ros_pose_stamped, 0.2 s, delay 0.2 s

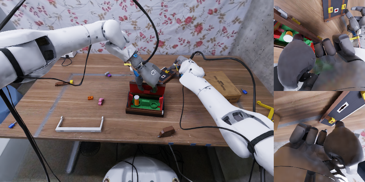R 760 -186 66, 36 37 -86, -71 70 0, 41, tips -43 -135 237, -42 -187 238, -13 -138 139, 5 -143 129, 24 -149 124. L 540 -21 98, 36 8 -93, -5 -99 -11, 33, tips -57 147 225, -57 189 226, -25 148 130, -6 153 123, 13 163 111. Camera 39 18 617, 69 2 -73, 1 -100 -1
right_pose: {position: {x: 0.7604, y: -0.1862, z: 0.0657}, orientation: {x: -0.373, y: 0.889, z: 0.104, w: 0.243}}
right_gripper: {position: 0.0412}
right_thumb: {thumb_x: -0.0432, thumb_y: -0.1354, thumb_z: 0.2369}
right_index: {index_x: -0.0421, index_y: -0.1872, index_z: 0.2376}
right_middle: {middle_x: -0.0128, middle_y: -0.1385, middle_z: 0.1392}
right_ring: {ring_x: 0.0049, ring_y: -0.1435, ring_z: 0.1293}
right_little: {little_x: 0.0240, little_y: -0.1489, little_z: 0.1240}
left_pose: {position: {x: 0.5399, y: -0.0212, z: 0.0985}, orientation: {x: -0.982, y: 0.036, z: -0.180, w: 0.047}}
left_gripper: {position: 0.0332}
left_thumb: {thumb_x: -0.0565, thumb_y: 0.1467, thumb_z: 0.2251}
left_index: {index_x: -0.0565, index_y: 0.1890, index_z: 0.2256}
left_middle: {middle_x: -0.0248, middle_y: 0.1476, middle_z: 0.1300}
left_ring: {ring_x: -0.0059, ring_y: 0.1526, ring_z: 0.1225}
left_little: {little_x: 0.0126, little_y: 0.1630, little_z: 0.1111}

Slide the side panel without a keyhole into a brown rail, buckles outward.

right_pose: {position: {x: 0.7604, y: -0.1863, z: 0.0655}, orientation: {x: -0.373, y: 0.889, z: 0.104, w: 0.243}}
right_gripper: {position: 0.0442}
right_index: {index_x: -0.0420, index_y: -0.1870, index_z: 0.2376}
left_pose: {position: {x: 0.5386, y: -0.0259, z: 0.0986}, orientation: {x: -0.982, y: 0.037, z: -0.180, w: 0.045}}
left_gripper: {position: 0.0343}
left_thumb: {thumb_x: -0.0564, thumb_y: 0.1470, thumb_z: 0.2250}
left_index: {index_x: -0.0565, index_y: 0.1889, index_z: 0.2256}
